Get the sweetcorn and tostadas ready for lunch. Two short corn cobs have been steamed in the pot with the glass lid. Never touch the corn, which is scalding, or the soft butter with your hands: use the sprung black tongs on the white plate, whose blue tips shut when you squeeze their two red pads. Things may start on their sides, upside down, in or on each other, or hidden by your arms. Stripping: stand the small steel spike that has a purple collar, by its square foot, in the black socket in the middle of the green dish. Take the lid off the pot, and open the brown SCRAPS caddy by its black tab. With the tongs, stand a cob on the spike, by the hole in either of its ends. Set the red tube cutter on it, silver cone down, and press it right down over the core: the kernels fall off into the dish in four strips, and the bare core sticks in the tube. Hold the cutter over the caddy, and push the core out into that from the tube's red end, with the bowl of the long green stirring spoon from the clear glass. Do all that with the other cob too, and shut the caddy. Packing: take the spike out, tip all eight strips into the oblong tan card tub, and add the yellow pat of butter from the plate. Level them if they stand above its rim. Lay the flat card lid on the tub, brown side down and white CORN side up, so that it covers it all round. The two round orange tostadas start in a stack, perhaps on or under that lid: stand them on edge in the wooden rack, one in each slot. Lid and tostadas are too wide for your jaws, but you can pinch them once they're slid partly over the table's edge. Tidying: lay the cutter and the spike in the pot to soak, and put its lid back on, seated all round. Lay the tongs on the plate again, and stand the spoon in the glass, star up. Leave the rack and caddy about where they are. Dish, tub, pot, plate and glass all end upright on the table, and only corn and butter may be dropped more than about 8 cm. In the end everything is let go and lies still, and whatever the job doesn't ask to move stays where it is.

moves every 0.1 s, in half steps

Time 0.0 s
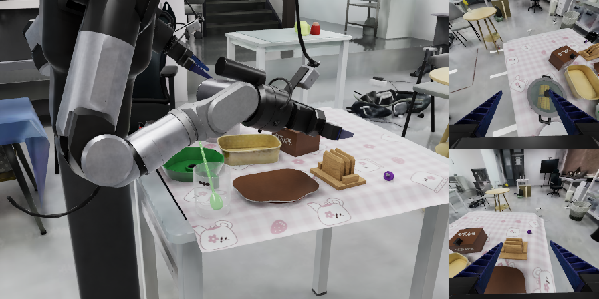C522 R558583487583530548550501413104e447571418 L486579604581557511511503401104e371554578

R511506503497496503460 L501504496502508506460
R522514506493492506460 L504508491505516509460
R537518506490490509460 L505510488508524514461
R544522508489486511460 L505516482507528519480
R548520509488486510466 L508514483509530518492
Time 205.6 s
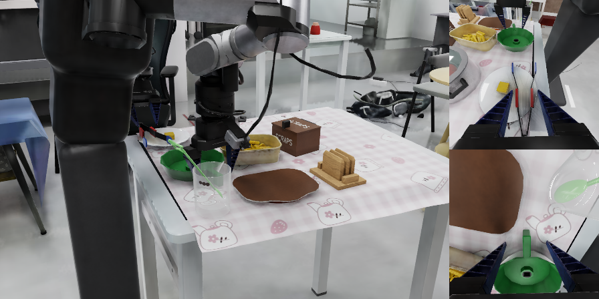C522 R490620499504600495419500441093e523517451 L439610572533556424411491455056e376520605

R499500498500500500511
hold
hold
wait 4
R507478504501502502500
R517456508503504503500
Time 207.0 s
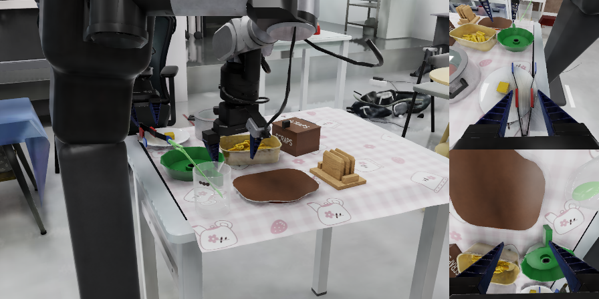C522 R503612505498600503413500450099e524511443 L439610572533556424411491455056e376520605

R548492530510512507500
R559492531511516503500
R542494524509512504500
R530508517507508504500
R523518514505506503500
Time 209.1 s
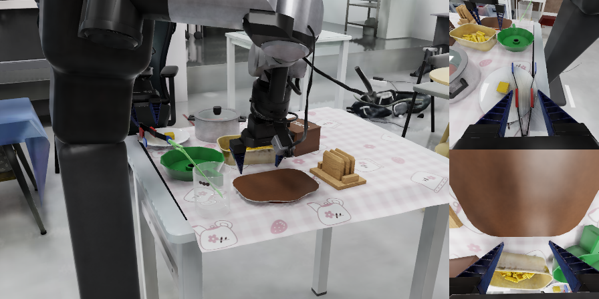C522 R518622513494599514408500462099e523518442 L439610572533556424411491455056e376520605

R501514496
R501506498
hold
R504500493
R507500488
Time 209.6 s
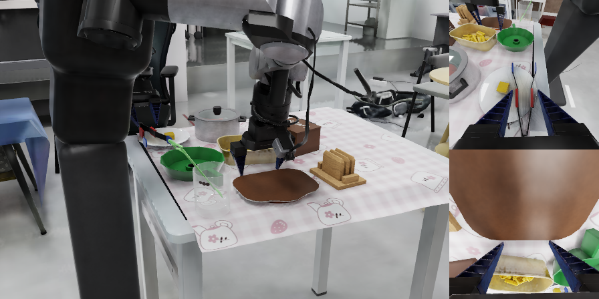C522 R518622512495599514408501462099e523519441 L439610572533556424411491455056e376520605

R509502479
R508502475
R509502473
R508500475
R507502473
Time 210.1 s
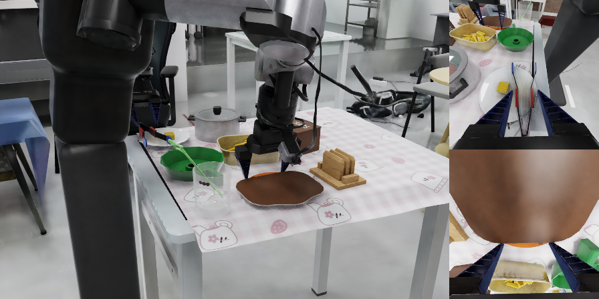C522 R521622506495599515408501462099e523518436 L439610572533556424411491455056e376520605

R507502473
R507502473
R506502478
R505502482
R503502489
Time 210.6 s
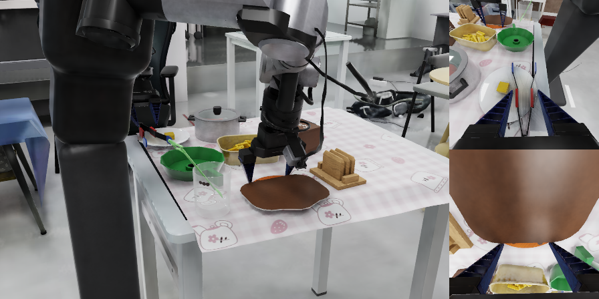C522 R523623501495599515408501462099e522517432 L439610572533556424411491455056e376520605

R503502489
R504502484
R505502482
R502502485
R500502492
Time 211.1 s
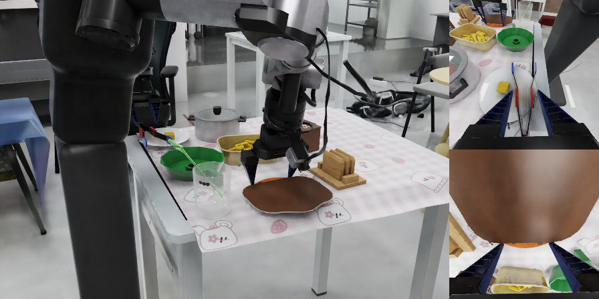C522 R524622498495599515408501462099e522516430 L439610572533556424411491455056e376520605

R498502494
R499502496
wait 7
R500498500
R499496502
R499492502
R500488506
R502488506
R502492508
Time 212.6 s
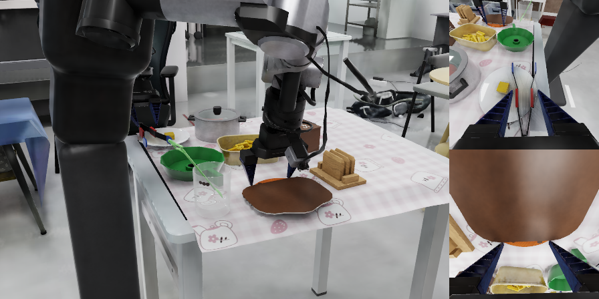C522 R523622498494599514408500462099e522515429 L439610572533556424411491455056e376520605

R504494501
R505494496
R508494492
R507496488
R508498485
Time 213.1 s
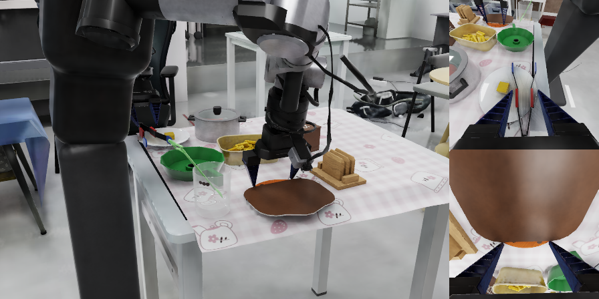C522 R525621495494599514408500462099e521515427 L439610572533556424411491455056e376520605

R508498485
R508498483
R510498483
R508498483
R508498483
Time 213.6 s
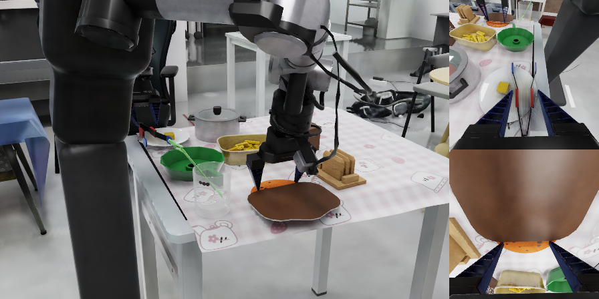C522 R527621490494599514408500462099e520513424 L439610572533556424411491455056e376520605

R506498492
hold
R500480508
R497460511
R498436521
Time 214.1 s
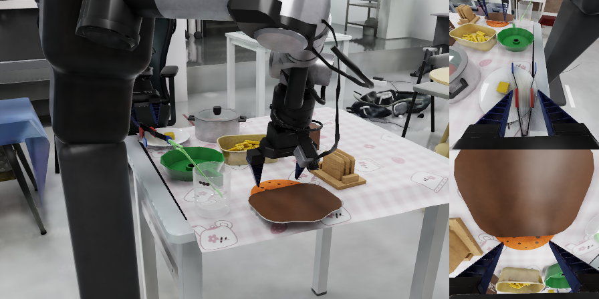C522 R526617489494599513407499462099e520511422 L439610572533556424411491455056e376520605

R496424524
R501450518
R503482510
R501496504
R501496504
R501496504
R501496504
R501496504
R501496504
R501496504
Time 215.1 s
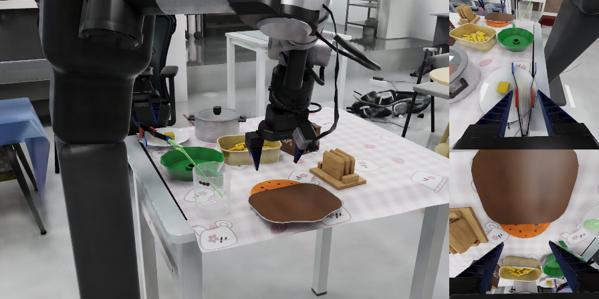C522 R526609492494599514408500462099e520507422 L439610572533556424411491455056e377520605

R501496504
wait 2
L500508500497502503500
L499518498496502507500
L502522499
L502518499
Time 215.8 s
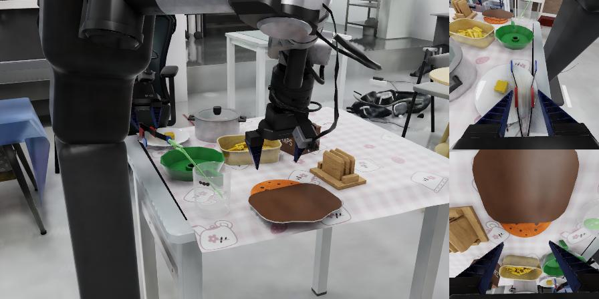C522 R526609492494599514408500462099e520507422 L439613572531555423411488456056e378524605

L500514500
L500512500
L500510500
L500510500
L500510500
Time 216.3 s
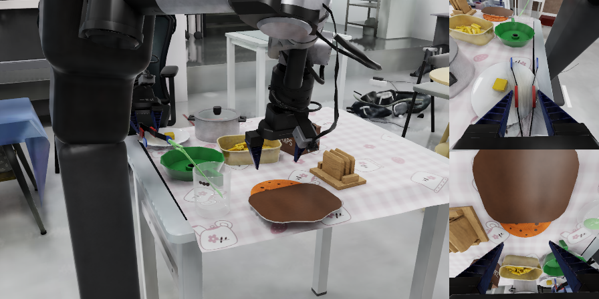C522 R526609492494599514408500462099e520507422 L440616571531555423411488456056e379526605

L498510501
L499506502
hold
hold
hold
hold
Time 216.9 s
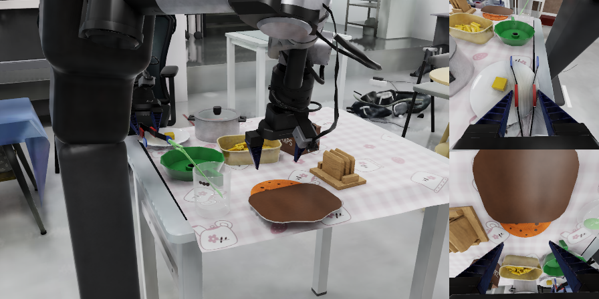C522 R526609492494599514408500462099e520507422 L439617572531555423411488456056e379527605

L500500500500500500480
L500500500500500500480
L500500500500500500489
hold
hold
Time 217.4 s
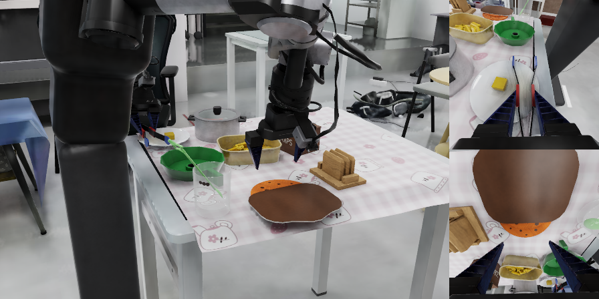C522 R526609492494599514408500462099e520507422 L439617572531555423411488456038e379527605

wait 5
L500490500
L500478500
L502464499
L501456498
L499472498
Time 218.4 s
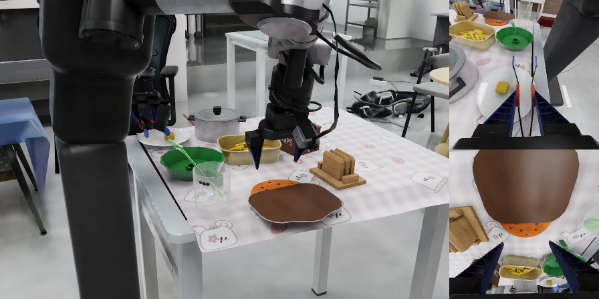C522 R526609492494599514408500462099e520507422 L439610572531555423411488456038e378521606

L500492500
hold
hold
L504498513507504502500e505488505
L511494547526514505500e521462517
L530482583550524507500e539432528
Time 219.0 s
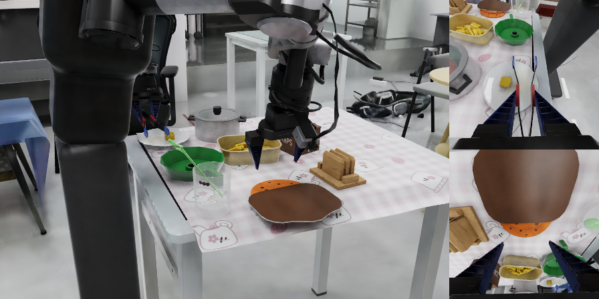C522 R526609492494599514408500462099e520507422 L440609579523567429409490461038e381516608

L547468599559530504500e550418530
L553462587554528499500e550424521
L542470555535518499500e536450511
L519484517512508499500e516480504
L504496501
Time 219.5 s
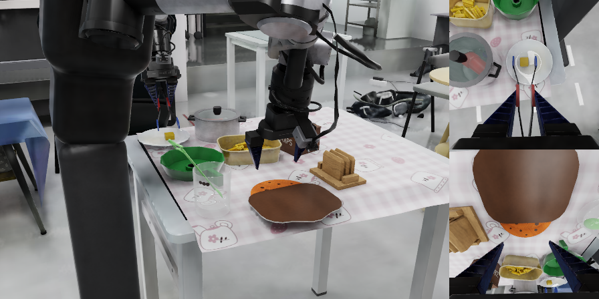C522 R526609492494599514408500462099e520507422 L449603594513586451403500474038e389502612

hold
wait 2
L504510499500502500500
L504520501499504498500
L502516501
L501514502
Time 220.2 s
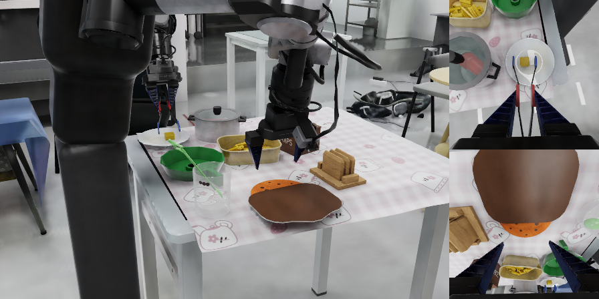C522 R526609492494599514408500462099e520507422 L450606594513586451403501476038e389506612

L501514502
L498514501
L499512502
L499510502
L501510502
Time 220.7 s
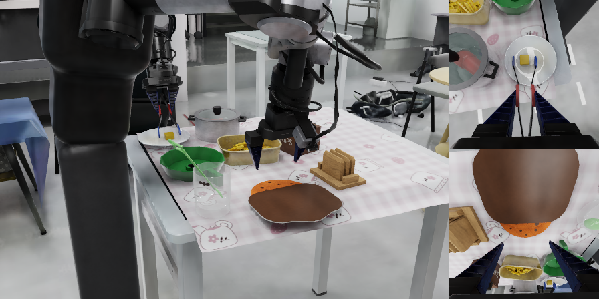C522 R526609492494599514408500462099e520507422 L450609594513586451403501476038e389509612

L500510500
L498510501
L498506501
hold
hold
hold
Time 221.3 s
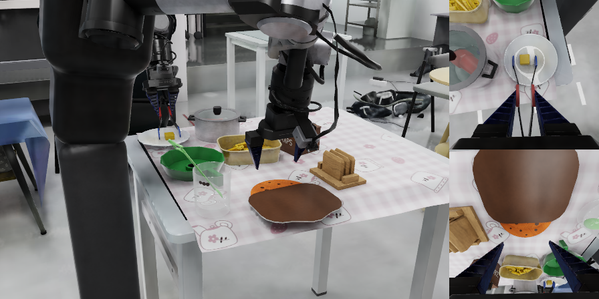C522 R526609492494599514408500462099e520507422 L450610594513586451403501476038e389511612

L500502500501500502492
L500502500499500502492
L501500502498500501484
L501500502500500500484
L500500500500500500484
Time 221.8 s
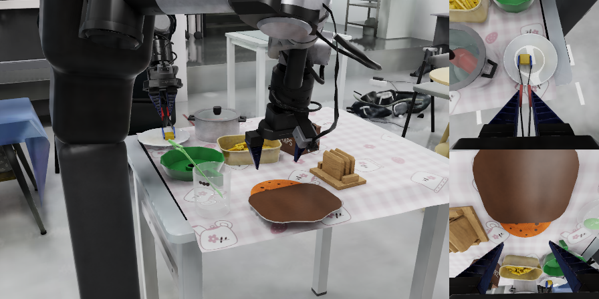C522 R526609492494599514408500462099e520507422 L450611594512586451403500476025e389512612

L500500500500500500485
L500500500500500500492
L500500500500500500492
L500500500500500500492
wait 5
L500478500
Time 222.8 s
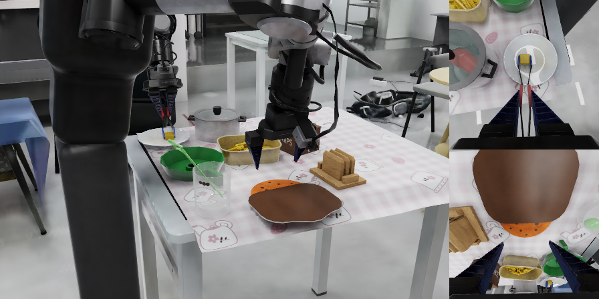C522 R526609492494599514408500462099e520507422 L450610594512586450403499476025e389510612

L500458500
L501438502
L498426499
L498454499
L498488499
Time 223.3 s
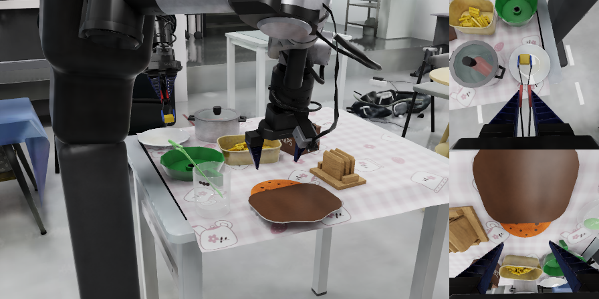C522 R526609492494599514408500462099e520507422 L450597594512586451403500476025e390497612

L498500499
hold
Le496504499
L504502499499498498490e496506499
L512502497499496498490e496508501
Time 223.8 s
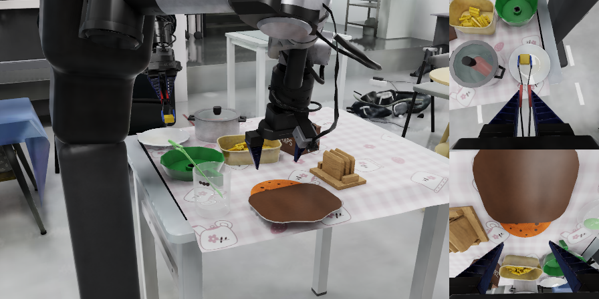C522 R526609492494599514408500462099e520507422 L450597594513586451403500475025e390498612

L517502495498494499490e498512501
L523502492497492497490e499516502
L526504491497490497490e499520502
L531506485495490497490e501526504
L538504481493492496490e505530505
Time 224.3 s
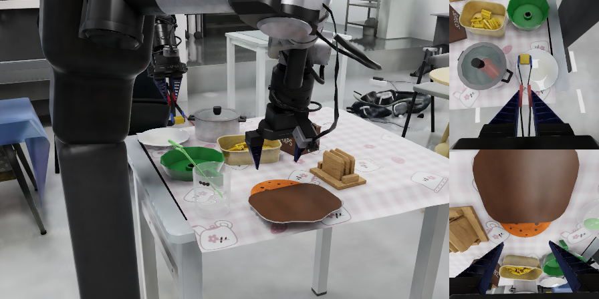C522 R526609492494599514408500462099e520507422 L457598591519584449406501467025e390503612

L544506477493492496490e512532505
L548506472493492498490e517534508
L554504464493494498490e523536508
L559504459491496496490e529536508
L561502452491498496490e538536508
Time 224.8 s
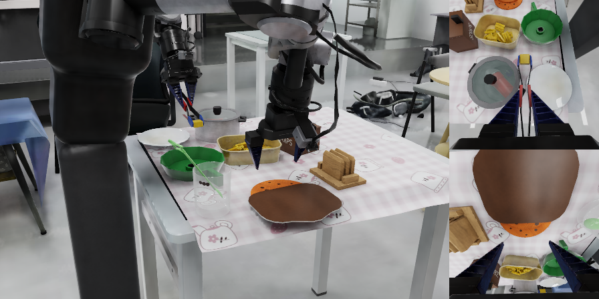C522 R526609492494599514408500462099e520507422 L470600582523579444408500462025e396512614

L561502450494498500490e546532508
L561498443494502500490e554528508
L560496440494506500490e560524506
L558496442498506501490e566516504
L555494443501508502490e569508501
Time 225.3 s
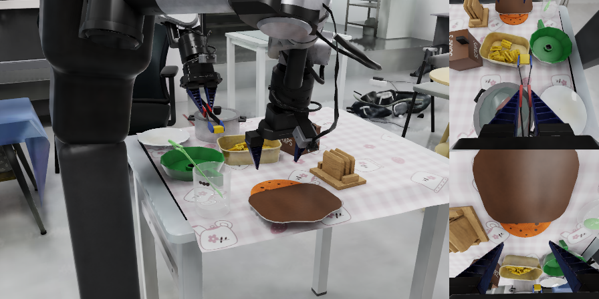C522 R526609492494599514408500462099e520507422 L485600567521577440407497464025e411518616

L548492443502510501490e572502498
L546492448505510503490e572496496
L541492453507512502490e573488494
L535492463511512501490e568480491
L532494472513508503490e563476488
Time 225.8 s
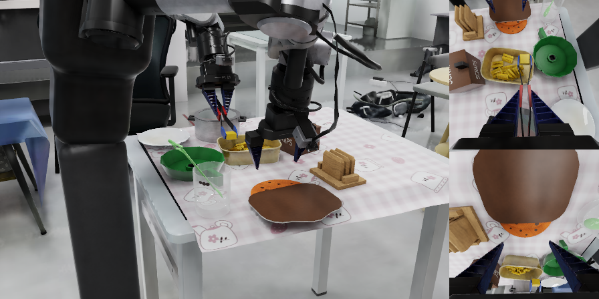C522 R526609492494599514408500462099e520507422 L495598555513581443404496472025e429516614

L529494477515508502490e558474486
L529494484515508500490e554472485
L524492489515506500490e546470485
L522494496515504500490e539470485
L518494497512504499490e532474487
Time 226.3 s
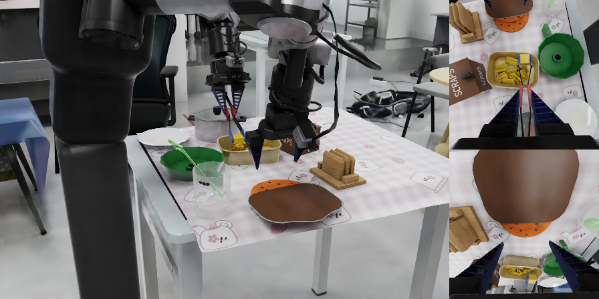C522 R526609492494599514408500462099e520507422 L501596552509588454403498477025e441509611

L515496502510504499490e524480489
L511496501508502500490e516484491
L507498502e509490495
Le502496499
hold
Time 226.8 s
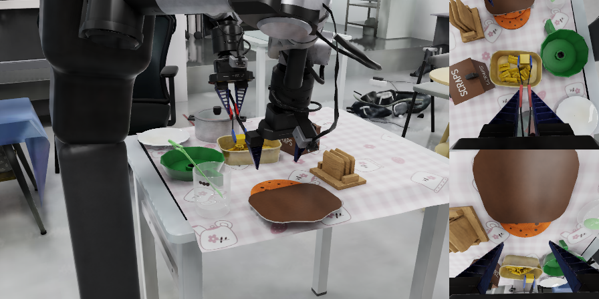C522 R526609492494599514408500462099e520507422 L503596552509590458402500478025e444506609

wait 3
L499510496
L498520494
L495518495
L498516499
L500516500
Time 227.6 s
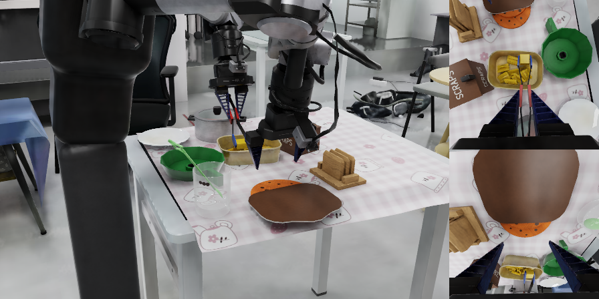C522 R526609492494599514408500462099e520507422 L503599551509590458402500478025e445508609

L499516502
L499514502
L498512501
L498512501
L498512501
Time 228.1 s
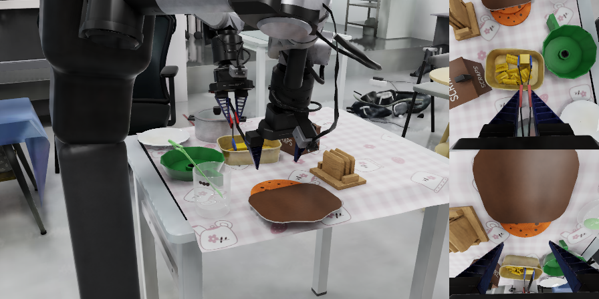C522 R526609492494599514408500462099e520507422 L503602551509590458402500478025e446509608

L498512501
L498508501
L499504502
hold
hold
hold
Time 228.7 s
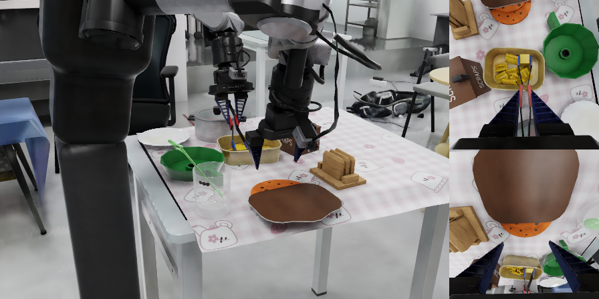C522 R526609492494599514408500462099e520507422 L503603551509590458402500478025e446510608

L500502500500500500514
L500500500500500500513
L500500500500500500509
hold
hold
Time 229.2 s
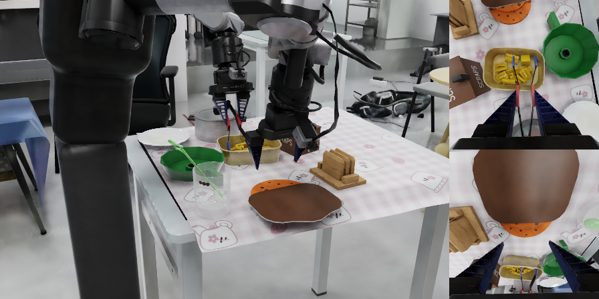C522 R526609492494599514408500462099e520507422 L503603551509590458402500478038e446509608

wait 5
L500482500
L500462500
L502438499
L502428499
L504454499503536482500
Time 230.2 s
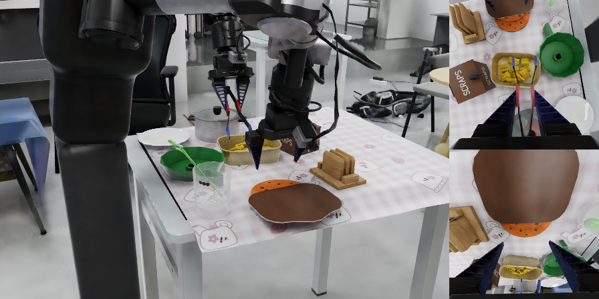C522 R526609492494599514408500462099e520507422 L502593552509590458402499478038e444504609

L501484498507570467500
L496500499509578464500
L498500499508578462500
L499498498503542481500
L499498498499508496500
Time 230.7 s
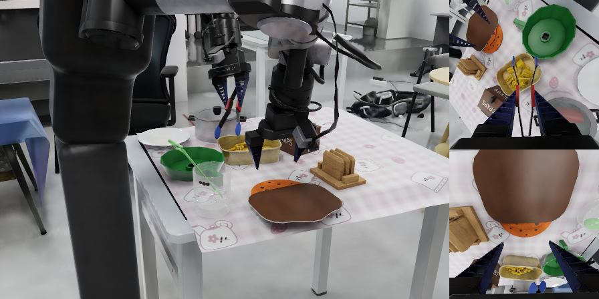C522 R526609492494599514408500462099e520507422 L503591551509590458412527538038e441505611

hold
hold
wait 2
L495502497499500502500e500502500
L484506494493498504500e493508504
L468514490486496508500e483516507
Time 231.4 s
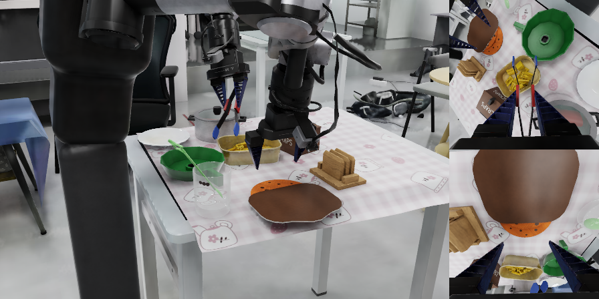C522 R526609492494599514408500462099e520507422 L500592550508589454411527537038e439507611

L454520486481494514500e474522511
L445520480473492516500e466528512
L438520480469490515500e454530515
L436518485465484516500e446530515
L436514485463480517500e439528513
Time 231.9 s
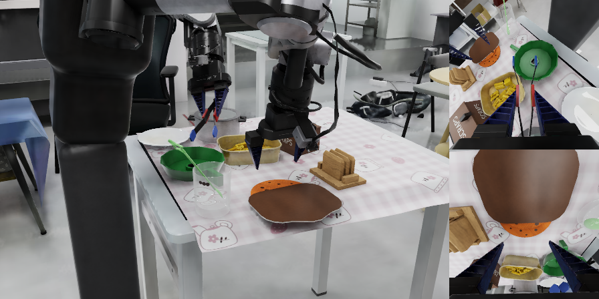C522 R526609492494599514408500462099e520507422 L485596545502573432405523521038e428513615

L440512492465476516500e434526510
L445508497464470514500e429520507
L450506508466466512500e424512505
L453510519472462510500e426504502
L461512530478460510500e429496497
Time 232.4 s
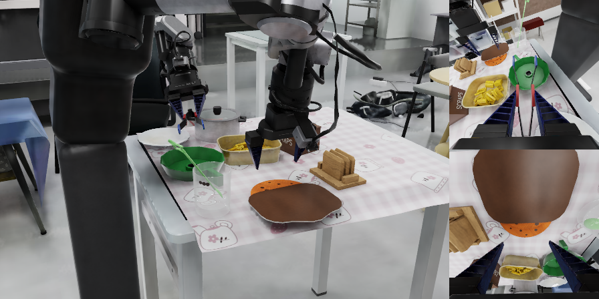C522 R526609492494599514408500462099e520507422 L472597546519550416402515486038e410516616

L458516537482460511500e434492496
L461520544486458510500e438484495
L459526553493458512500e446478492
L457530560499462513500e452474491
L454528559501466512500e460474490
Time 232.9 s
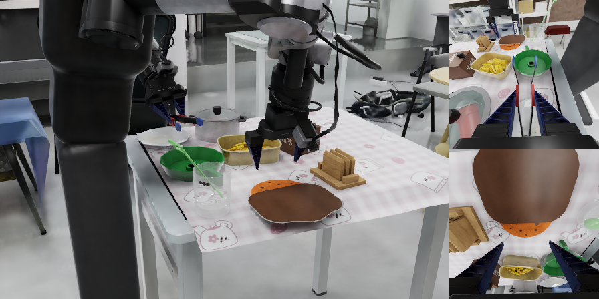C522 R526609492494599514408500462099e520507422 L462603559545547424413505451038e396512614

L454530557504468513500e469474492
L453530553508472512500e475474492
L455526546507478510500e482476495
L462520536505484511500e488482495
L470516527505488509500e491486496
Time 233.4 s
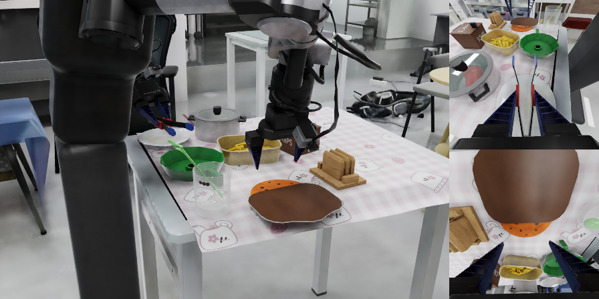C522 R526609492494599514408500462099e520507422 L452609571555555437424500434038e390506613

L484508517503492503500e495492497
L493504506e498498499
hold
hold
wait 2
L500510500
